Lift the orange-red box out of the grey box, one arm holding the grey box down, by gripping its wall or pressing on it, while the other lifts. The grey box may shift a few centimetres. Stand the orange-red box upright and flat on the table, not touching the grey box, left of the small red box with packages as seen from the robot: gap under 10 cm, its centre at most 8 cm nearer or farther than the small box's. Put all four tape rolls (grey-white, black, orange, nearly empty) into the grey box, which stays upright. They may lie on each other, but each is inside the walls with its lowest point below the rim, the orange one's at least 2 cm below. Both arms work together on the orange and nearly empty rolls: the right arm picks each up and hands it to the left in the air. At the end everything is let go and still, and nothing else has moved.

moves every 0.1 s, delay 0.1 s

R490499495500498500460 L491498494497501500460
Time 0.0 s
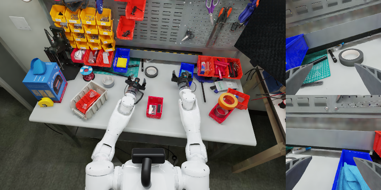C557 R570739462499518598600501501078e579753314 L494745452522522595593525473077e444755314

R479499491499496500460 L483495488493502500460
R470499488499495499460 L473490485492502500460
R465498486499494499460 L471487483492503499475
R464498485499494499469 L468487483492503500488
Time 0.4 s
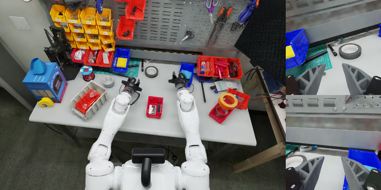C557 R561739458494519598600500506022e578754312 L488745446526533591592521466026e437753313

R465497485499494500487 L468487483491503500500
R465498485499493500500 L469487483491503500500
R466498485499493499500 L469486483491503500500
R465498485499494499500 L466488483491502502500
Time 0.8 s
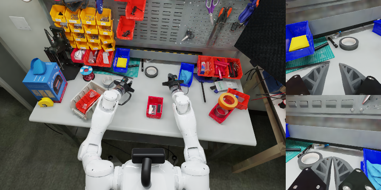C557 R548738452486521597599499515000e577756310 L477741438532545583590512458019e424746314

R464498485499494500500 L463490483491502503500e445447493
R464498485499494500500 L463490484492503503500
R466498485499494500500 L465492484492503502500
R465497484499493499500 L466493483491502501500
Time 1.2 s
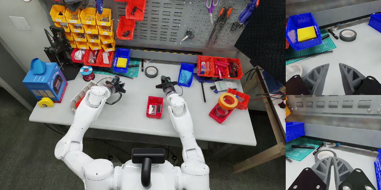C557 R534737446478523595597499523000e575757309 L465738430536557574587507452019e403726311

R465498484499493499500 L466493483491502501500
R465498485500494500500 L466493483491502501500
R464498485499494500500e500499502 L466494483491502501500
R465499484499494499500e501498503 L466495483491502501500
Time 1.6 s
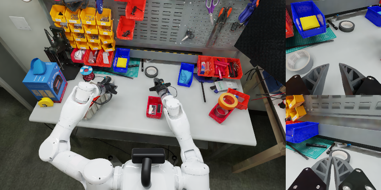C557 R520736440470524592595499531000e573758309 L454736422540566563585499447019e394711306

R467496485500494498500 L465495483492502500500
R466497485499493499500 L465496483492502500500
R465496485499493500500 L466497482491502500500
R465496485499494500500 L467497483492501501500
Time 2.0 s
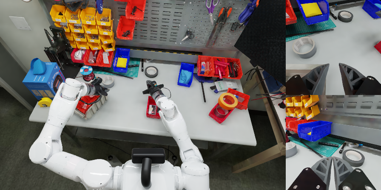C557 R507736434462526589592497540000e572758310 L441736413544574551582491443019e390700302

R465497484499494499500 L467497484492501501500
R465496484499494499500e499496508 L468499482492502500500
R466496485499494499500e500495509 L468499483492502500500
R467497485500493499500 L469500483492502500500
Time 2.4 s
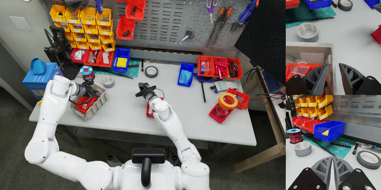C557 R493735428455528585588498547000e569757312 L429736405545580539579484441019e390694300

R466498485500493500500 L471500483493502499500
R465497484499494499500 L477500487494501499500
R465497484499494499500 L482500491496501500500
R466497485499494499500e495493511 L489500494497501500500
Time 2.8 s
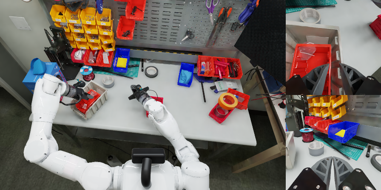C557 R480734422448530580584497555000e566756315 L418737398547583530578478441019e390691301

R467499486499494499500e497492512 L490500495497500500500e502487502
R467498486500494499500 L490500494497501500500e502486502
R466499485499494499500 L487499494497501501500
R466499484499494499500 L489499495
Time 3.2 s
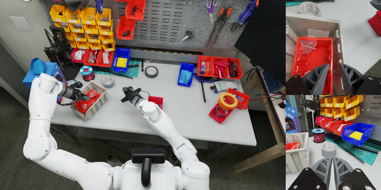C557 R466733416442531575579497562000e563753319 L414737396547584525576475441019e391687302

R467498485499494499500e493490512 L490500495498501501500
R467499485499494499500e494488514 L490500494497501500500
R468498487500494499500 L488499494497500501500
R466499485499494499500 L491499496
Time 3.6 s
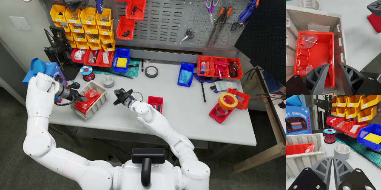C557 R453733410436533570573498568000e559750323 L411738393548585521575472441019e392682303

R466498485499494499500 L497499499
R470498487499494499500e492487513 Le503491502
R475500489499495499500e497486513 Le504490502
R488500496 L497500499
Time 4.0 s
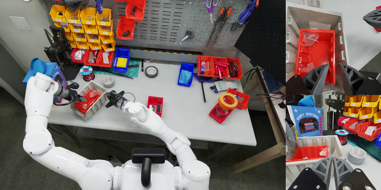C557 R440732404431534563567499574000e554747326 L410738393548585520576472441019e393679303

R491500496
R490499496499499500500 L501498500
R488499494499497500500e502488510
R489500495e505486512 Le504490502
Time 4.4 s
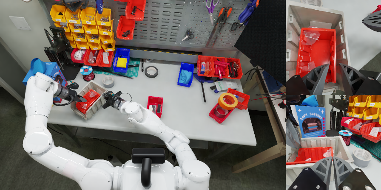C557 R435732402429535561565499576000e552745328 L409738392547586520576472441019e394678303

R492501498501499498500 Le505490503
R492501496 L497500500
R493500496500498500500
R493500496e503490507
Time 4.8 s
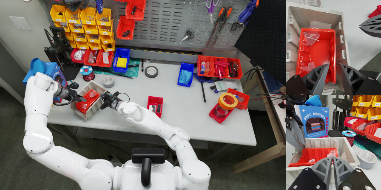C557 R432731401428535560564498577000e552741331 L409737392547586520576473441019e394676303

R493500498e503488509
R494500499500499498500
R496501499 Le505491503
R498500499 Le504492503
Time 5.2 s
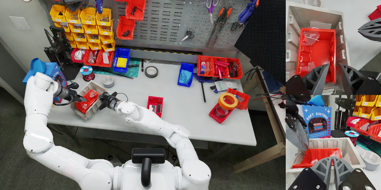C557 R429731400427536559562498578000e553738333 L410737393548586520576472441019e395675303

L497501499
hold
hold
hold
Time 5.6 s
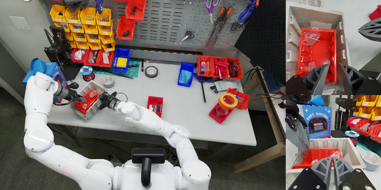C557 R429731400427536558562498578000e552738334 L409738392547586520576473441019e395674303

hold
hold
hold
hold
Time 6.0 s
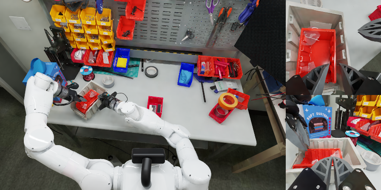C557 R429731400427537558562498578000e552738334 L409738392547586520576472441019e395674303

hold
R498506501 L504507501
R497512501501500500500 L508515502500500501500
R497513501 L508516501
R499513502 L506512500
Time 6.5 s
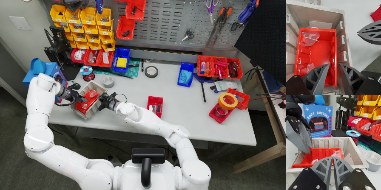C557 R428734399427536558562498579000e553738333 L411741393546586521576474441019e395674303

R500512503e506496503 L505510501
R500512503e506495504 L505510501
R500511504 L505510501
R499511504 L504511501
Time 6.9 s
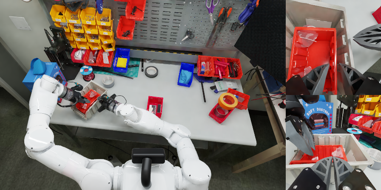C557 R427738400427536558562498579000e554737334 L413745394546586521576474441019e395675303

R499510504 L504510500e501497500
R499508502 L504509500e501496500
R499506501 L501507500
R499505501 L502506501
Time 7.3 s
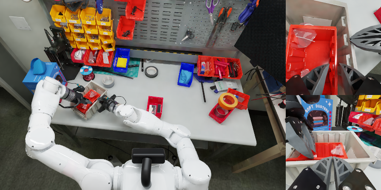C557 R426742401427536558562498578000e553738334 L415748395546586521576473441019e395675304

R499506502 L503507501
R499507502 L504507500
R500506501 L503504500
R501506500
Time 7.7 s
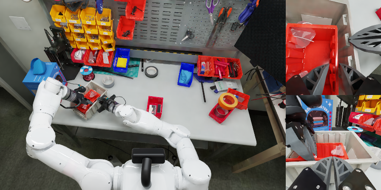C557 R425742401427535559562498578000e553738334 L415751395546586521576473441019e395675304

R501506500
R501506500
R501506500
R501505500
R501505500
R501505500
R501505500
R501505500
R501505500
R501505500
R501505500
R501505500 L500500500500499500481
R501505500 L500500500500499500481
